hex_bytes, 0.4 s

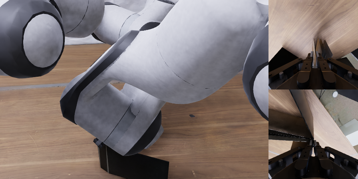R -77 679 570, -38 88 28, -61 -2 -80, 3. L 20 700 699, -15 97 -21, 79 -1 -62, 7. Camera 824, 0 66 75, 100 0 0

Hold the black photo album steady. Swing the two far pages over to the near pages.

8058007FC800800800FEE8008088017FE801805EC7
